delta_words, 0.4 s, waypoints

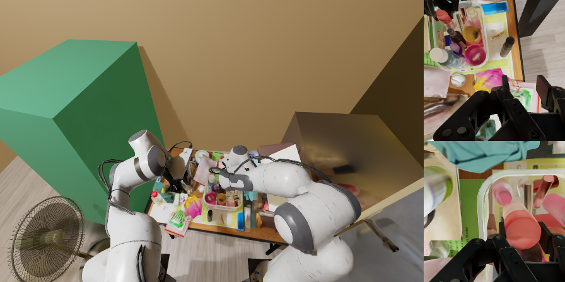R 142 994 524, 0 100 0, -13 0 -99, 42. L -103 771 392, 42 90 -11, -25 0 -97, 39. Camera 1123, 1 75 66, 100 -2 0

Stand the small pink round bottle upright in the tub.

R left 2 down 35 away 4 tipaway 0 close 40 L right 0 tipaway 0 open 1
